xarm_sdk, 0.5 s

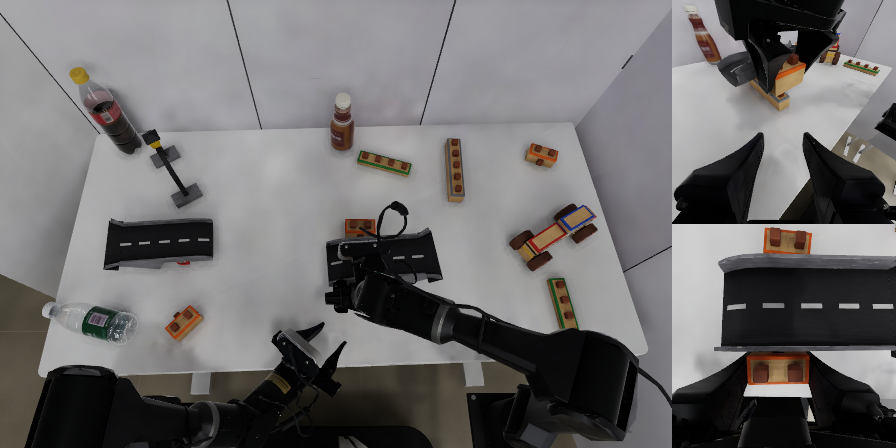R 218 -43 91, 30 3 -95, 5 -100 -2, 63. L 144 22 61, 66 -60 -46, -66 -75 3, 47. Camera 2 13 852, 43 -1 -90, -2 -100 0
right.set_servo_cartesian([218.1, -42.6, 91.4, -178.7, -17.6, 2.3])
right.set_gripper_position(539)
left.set_servo_cartesian([143.9, 21.6, 60.8, 176.8, -62.9, -38.7])
left.set_gripper_position(399)

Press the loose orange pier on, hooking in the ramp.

right.set_servo_cartesian([218.1, -43.1, 72.2, -179.3, -18.5, 2.8])
right.set_gripper_position(437)
left.set_servo_cartesian([143.7, 28.8, 53.3, 181.4, -62.0, -42.7])
left.set_gripper_position(407)
